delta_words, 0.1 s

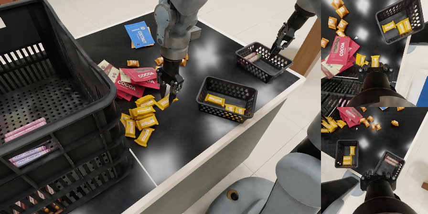R 416 489 678, -19 98 8, 39 1 92, 43. L 21 538 488, -7 100 -7, 69 0 -72, 33. Camera 626, 0 76 65, 100 0 0

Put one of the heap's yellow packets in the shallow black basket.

R right 0 open 1 L right 11 up 3 away 4 ccw 3 close 16
